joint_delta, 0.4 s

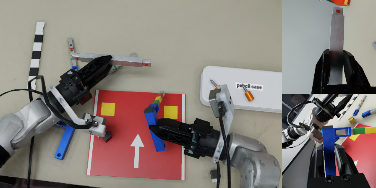R joints -27 -27 -1 1 41 60 65, 256 -21 112, 10 99 -4, 70 -10 -71, 16. L joints -25 43 -29 8 48 -17 14, 358 100 114, 79 -61 2, 2 -1 -100, 22. Camera 99 -29 689, 34 8 -94, 23 -97 0

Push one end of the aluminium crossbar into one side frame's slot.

R419581421653549524450484 L456467483623664514740478
